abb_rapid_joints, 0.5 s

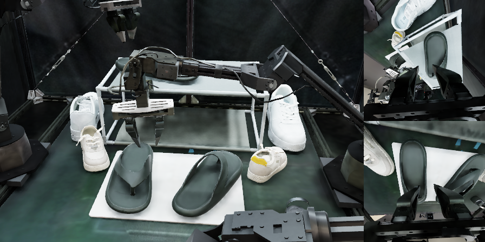R joints -1 50 -58 -2 99 80, 13 83 99, 2 -6 -100, 16 -99 6, 39. L joints 49 12 -29 -11 108 -111, 273 184 302, -15 -12 -98, 91 -40 -8, 38. Camera -745 -72 582, 88 8 -48, 9 -100 1
T_ROB_R: MoveAbsJ [-0.8,49.6,-57.8,-2.0,98.6,79.8], vmax, fine, tool0;
T_ROB_R: g_MoveTo 39.0;
T_ROB_L: MoveAbsJ [48.7,11.9,-29.0,-11.3,108.4,-110.8], vmax, fine, tool0;
T_ROB_L: g_MoveTo 38.1;

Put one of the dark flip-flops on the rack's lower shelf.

T_ROB_R: MoveAbsJ [-1.1,51.8,-50.4,-1.5,91.8,79.9], vmax, fine, tool0;
T_ROB_R: g_MoveTo 38.0;
T_ROB_L: g_MoveTo 38.3;
